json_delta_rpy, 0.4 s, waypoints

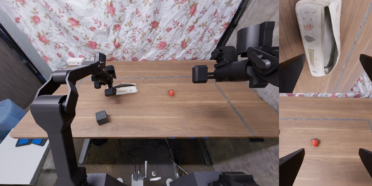R 364 -249 264, 74 1 -67, 2 -100 1, 86. L 528 193 80, 48 -26 -84, 88 11 47, 85. Camera 4 35 545, 69 0 -73, -1 -100 -1

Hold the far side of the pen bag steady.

{"right": {"position": {"x": 86.2, "y": 38.2, "z": -108.0}, "rotation": {"roll": -0.3, "pitch": 11.3, "yaw": 7.4}}}
